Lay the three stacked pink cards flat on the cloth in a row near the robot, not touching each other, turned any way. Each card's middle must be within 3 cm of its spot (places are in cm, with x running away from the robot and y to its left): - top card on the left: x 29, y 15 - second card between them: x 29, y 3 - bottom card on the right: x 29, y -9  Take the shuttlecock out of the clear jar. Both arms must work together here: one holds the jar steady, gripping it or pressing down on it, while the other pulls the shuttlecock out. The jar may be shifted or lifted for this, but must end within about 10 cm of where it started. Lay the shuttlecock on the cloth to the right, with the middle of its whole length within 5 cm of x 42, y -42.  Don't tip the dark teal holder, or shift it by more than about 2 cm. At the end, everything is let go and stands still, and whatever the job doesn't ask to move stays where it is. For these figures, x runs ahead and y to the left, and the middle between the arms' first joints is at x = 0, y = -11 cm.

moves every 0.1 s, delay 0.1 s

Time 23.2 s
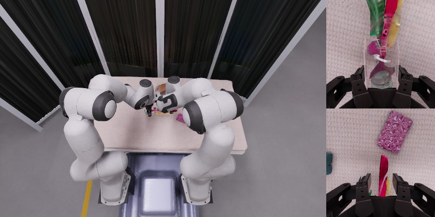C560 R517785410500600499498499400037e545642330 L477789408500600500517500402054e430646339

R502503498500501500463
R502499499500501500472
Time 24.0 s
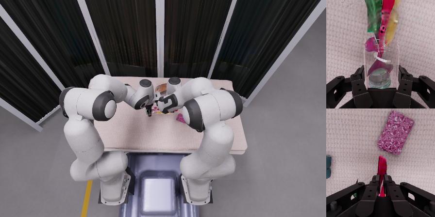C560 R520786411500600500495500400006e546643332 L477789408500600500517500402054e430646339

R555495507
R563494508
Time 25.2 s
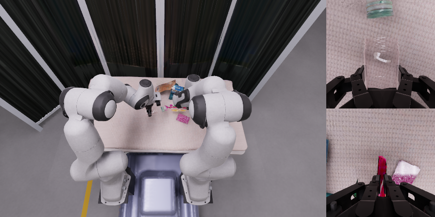C560 R546785415501600500496500400006e552643332 L477789408500600500518500402054e430646339

R500495496
R501496496
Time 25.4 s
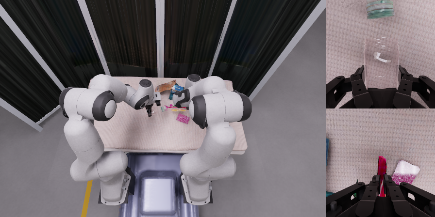C560 R546785415500600500497500400006e552642331 L477789408500600500518500402054e430646339

R500498496
R500499497
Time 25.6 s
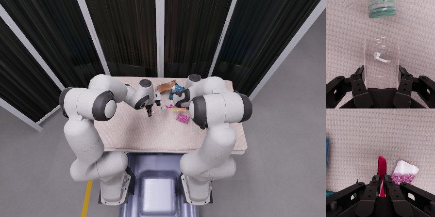C560 R546784415500600500497500400006e552642330 L477789408500600500518500402054e430646339

hold
hold
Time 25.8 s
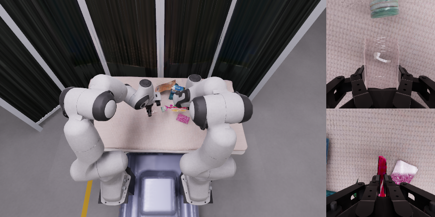C560 R546784414500600500498500400006e552642330 L477789408500600500518500402054e430646339

hold
hold
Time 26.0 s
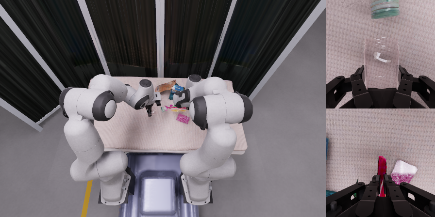C560 R546784414500600500498500400006e552642330 L477789408500600500518500402054e430646339

R503501501499497500494 L499506500
R506501502499493500494 L499512500
R515501504499481500494 L500520500
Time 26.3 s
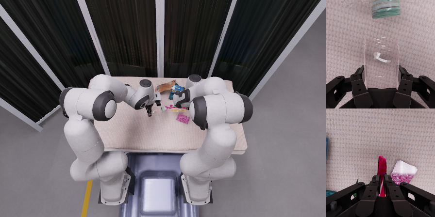C560 R547784414500600500500500400006e553642330 L476790408499600499518499402054e430647339

R523502507499472500494 L501526501
R530502509499463500494 L502525503
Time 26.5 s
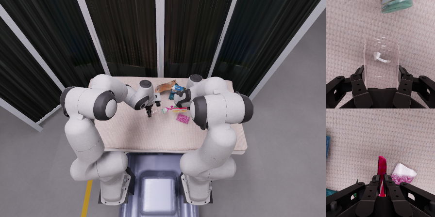C560 R551784414500600500518500402006e554642330 L476793407499600499519499402054e431648341

R535503511499457500494 L503522504
R536504513499454500494 L503514506
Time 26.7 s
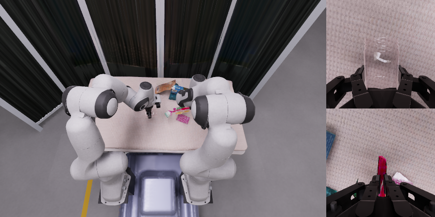C560 R556784415500600500539500408006e555642330 L476797407499600498519498402054e431650343

R536505515499452499494 L503508507
R535507515499452499494 L503504507502501499526
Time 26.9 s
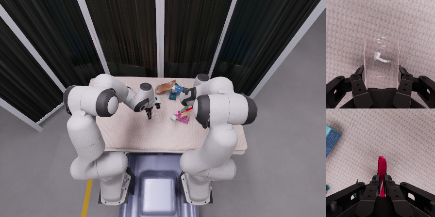C560 R561783416500600501555501417006e557642330 L476798407499600498519498402054e431650344

R534508516499452499494 L502502506502501499526
R531509515499456499494 L502502506502502499526
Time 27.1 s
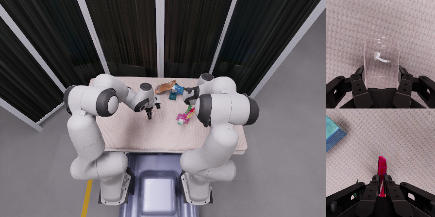C560 R566783417500600501574501432006e559642331 L476798407499600498519498402061e431650345

R528509514499460499494 L501502504502501499519
R522511513498468499494 L501495503501501500511
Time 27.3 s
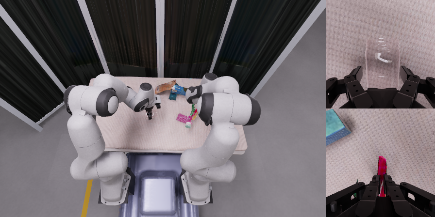C560 R570784418499600501586501449006e560643331 L477798408500600499518500402078e431651345

R516512511498473499494 L500487501
R511522510498482499494 L498465500
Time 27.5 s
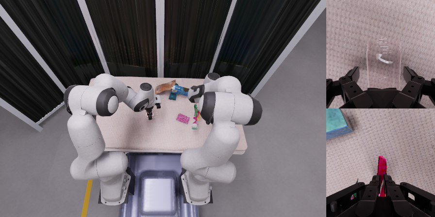C560 R573784419499600501593501462006e562644333 L477797409500600500518500402080e431651345

R508532509499490499494 L496445498
R505534509499495499494 L479436489
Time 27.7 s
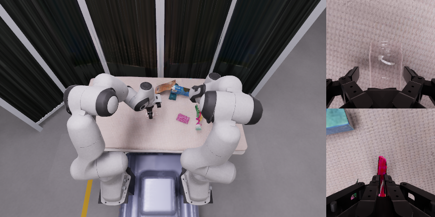C560 R574788418499600500595501469006e563645335 L479791410502600500519500402080e430648341

R504532510500497499494 L462435481499503502500
R504524511 L437446467499505503500
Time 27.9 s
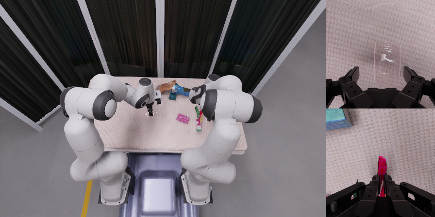C560 R574791418499600499595501469006e564647338 L475782411503600501519500402080e431643333

R505517511 L420458455499506504500
R506511511501499498526 L409466447499506504500
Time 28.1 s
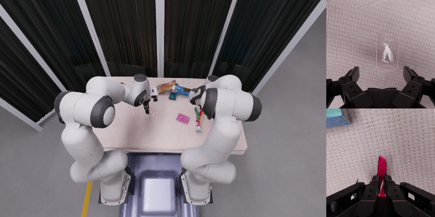C560 R574793418499600499595501470007e565647339 L465776408503600500517500401080e432639322

R506508510501499498526 L407469444499506504500
R506507510501499498524 L409469445499506504500
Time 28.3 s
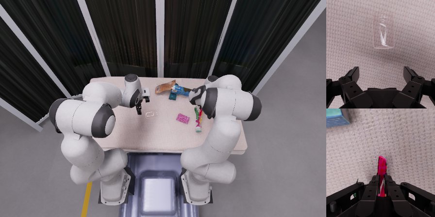C560 R574793419499600499595501470016e565647339 L454773404502600500515500401080e434637314

R506508509501499498516 L412468446500506503500
R505500508501500499507 L416468447500506502500
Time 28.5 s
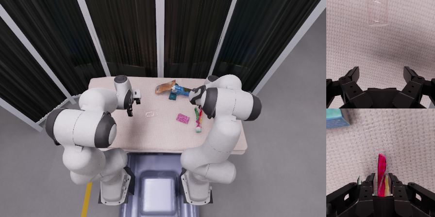C560 R575793419499600499596500471032e565648340 L441769398500600500513500401080e436636305

R502491506 L418469447500506501500
R495475500500500498500 L420470447500506500500
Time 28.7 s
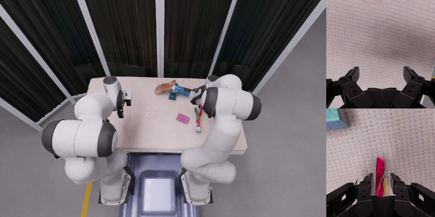C560 R576793421500600500596500471032e565648340 L427765393499600500511500401080e438636296

R490461495500499497500 L423471448500506499500
R471463480498494490505 L424472449499506499500
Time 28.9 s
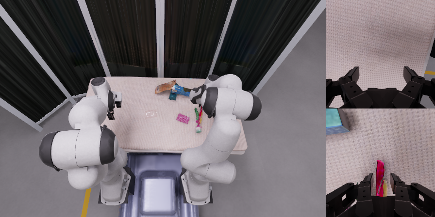C560 R576791422500600501596500472032e565647339 L414760388500600501509501400080e439636290

R454468467497490483505 L424472449499506500500
R435482452496486477508 L426473451499507500500
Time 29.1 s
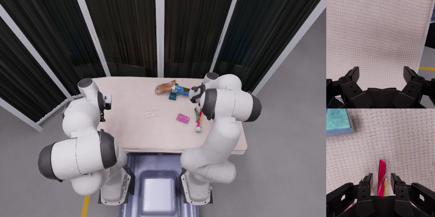C560 R572786421507600500597493477037e561645336 L401756383499600501508501400080e440637285

R425494443496485473500 L429474452499507499500
R434504444497486474506 L439477458499507499505
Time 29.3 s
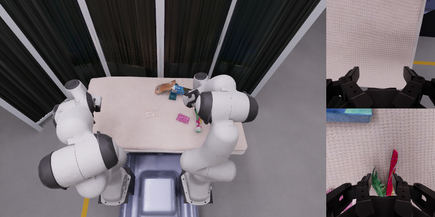C560 R560786415520598499597480487041e556643333 L389753377499600501506501400080e440638282

R446509451498488476500 L448479464498506499505
R467508465499492482500 L465483474498506498500
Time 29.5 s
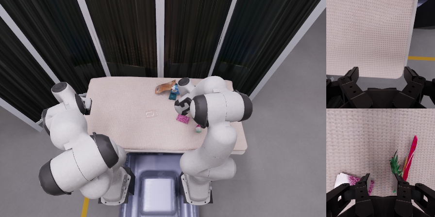C560 R547789406534594500594466498044e550643332 L377749371498600501505502400085e440638281

R483506477499496487500 L478488480498505498500
R496503487499499492500 L492492487498505498500
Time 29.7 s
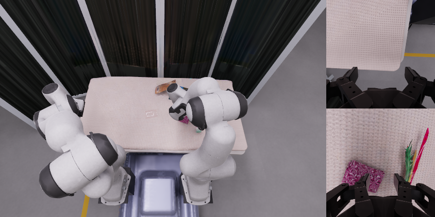C560 R543790403539592501592461501044e548643332 L372747369498600502504502400085e440638280

R503501493500501495500 L500496491498504498500
R505499495500502496500 L504498492498504498500
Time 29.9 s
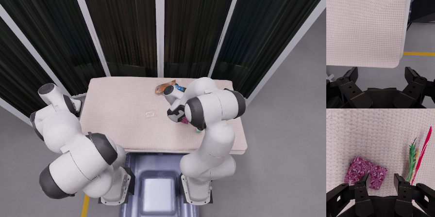C560 R543790403540592501592460502044e548643332 L372747369498600502503502400085e440638280

R504498496500502497500 L505499493498504498500
R504497496500502497500 L505499493498503497500
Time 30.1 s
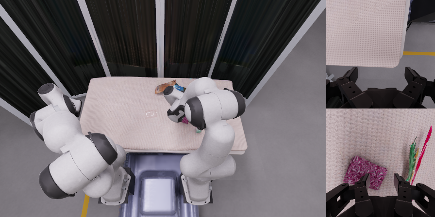C560 R543790403541591501591459502044e548643333 L372747368498600501503501400085e440638280

R503497497500502497500 L505499493498503497500
R502497497500502498500 L504499494498502498500
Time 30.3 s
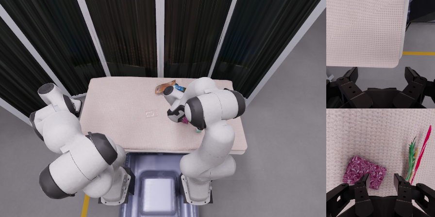C560 R544790402541591500591459501044e548643333 L372747368499600500502500400085e440638280

R500497498 L503498496
R499497499 L503498498
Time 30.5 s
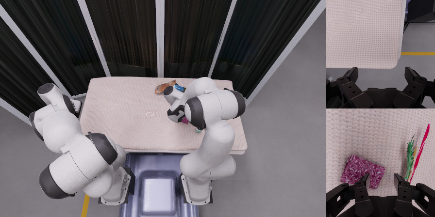C560 R544790402542591500591458500044e548643333 L372747367500600499501499400085e440638281

R499498500 L503498500
R499498500 L503499501
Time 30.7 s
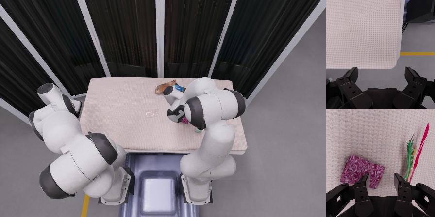C560 R544790402542591500591458500044e548643333 L372747367500600499500499400085e441638280

R499498500 L502499501
L502500501
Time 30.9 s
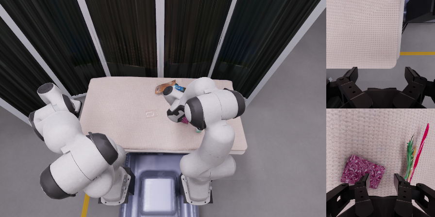C560 R544790402542591500591458500044e548643333 L373746367500600499500499400085e441638280

hold
hold
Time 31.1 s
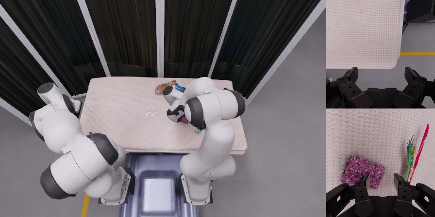C560 R544790402542591500591458500044e548643333 L373746367500600499501499400085e441638280

hold
hold
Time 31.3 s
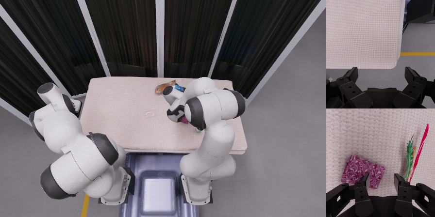C560 R544790402542591500591458500044e548643332 L373746367500600499501499400085e441638280

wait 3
R501507498
R501513498
R502525498
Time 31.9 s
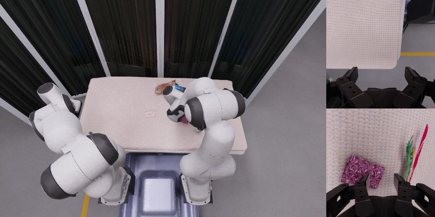C560 R544790402543590500590457500044e548643333 L373746367500600499501499400085e441638280

R503536499
R503538501
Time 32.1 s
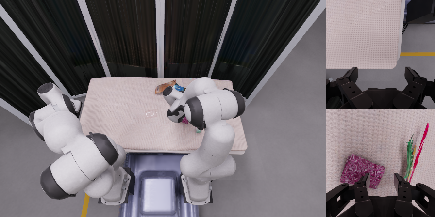C560 R545792401544590500590456500044e548644334 L373746367500600499501499400085e441638280

R501537503
R495527501
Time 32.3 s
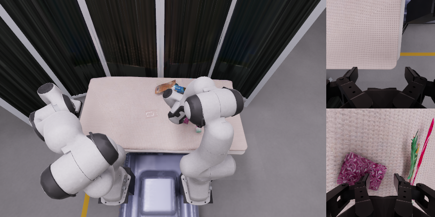C560 R545796400544590499590456500044e548646337 L373747367500600499501499400085e441638280

R489518499
R475514486
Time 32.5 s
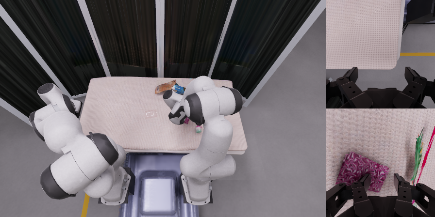C560 R544798400544590499590456500044e547646339 L373747367500600499501499400085e441638280

R464513475
R454513462
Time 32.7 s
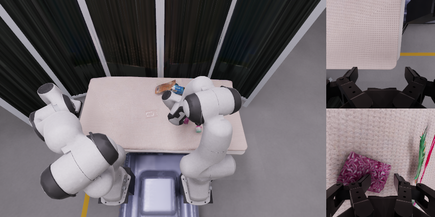C560 R541798398544590500590456500044e546646338 L373747367500600499501499400085e441638280

R449512452
R448511448
